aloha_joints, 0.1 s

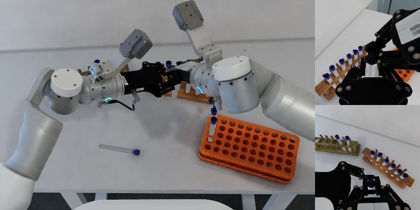R joints 77 33 -69 -103 112 41 -53, 549 -11 252, 69 35 -64, 45 -89 0, 14. L joints -44 27 33 -90 -27 37 -42, 546 -8 225, 42 -84 -33, -89 -45 0, 22. Camera 24 7 878, 56 3 -83, 1 -100 -3
[-0.766, 0.477, 0.574, -1.563, -0.476, 0.642, -0.724, 0.31, 1.340, 0.582, -1.213, -1.794, 1.949, 0.718, -0.927, 0.19]

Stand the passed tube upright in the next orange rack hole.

[-0.757, 0.491, 0.565, -1.581, -0.481, 0.646, -0.726, 0.31, 1.340, 0.582, -1.213, -1.794, 1.948, 0.718, -0.925, 0.00]
